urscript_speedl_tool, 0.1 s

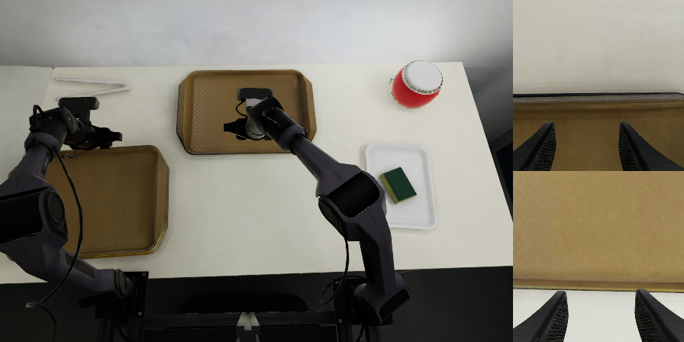R 9 818 432, -11 94 31, 99 10 5, 46. L -405 820 400, -2 96 29, 100 1 4, 45. Camera 942, 2 93 36, 100 -2 0

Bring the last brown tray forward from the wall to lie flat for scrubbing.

speedl(in_tool([0.071, 0.124, 0.011, -0.13, 0.03, -0.03]), a=5) # right
rq_move(137) # right
speedl(in_tool([0.074, 0.121, 0.015, 0.06, 0.03, 0.04]), a=5) # left
rq_move(137) # left
